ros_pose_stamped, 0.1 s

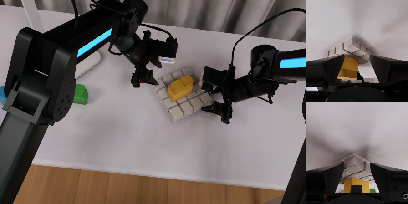R 407 -202 19, 13 56 -82, -97 23 1, 49. L 464 -59 53, -7 -58 -81, 99 -17 4, 53. Camera 13 9 739, 47 -7 -88, 1 -100 9
right_pose: {position: {x: 0.4071, y: -0.2018, z: 0.0189}, orientation: {x: -0.589, y: 0.749, z: 0.191, w: 0.234}}
right_gripper: {position: 0.0493}
left_pose: {position: {x: 0.4644, y: -0.0591, z: 0.0528}, orientation: {x: 0.731, y: 0.610, z: -0.221, w: 0.209}}
left_gripper: {position: 0.0531}

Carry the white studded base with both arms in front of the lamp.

right_pose: {position: {x: 0.4069, y: -0.2017, z: 0.0188}, orientation: {x: -0.589, y: 0.749, z: 0.191, w: 0.234}}
right_gripper: {position: 0.0500}
left_pose: {position: {x: 0.4538, y: -0.0580, z: 0.0455}, orientation: {x: 0.765, y: 0.571, z: -0.239, w: 0.179}}
left_gripper: {position: 0.0537}
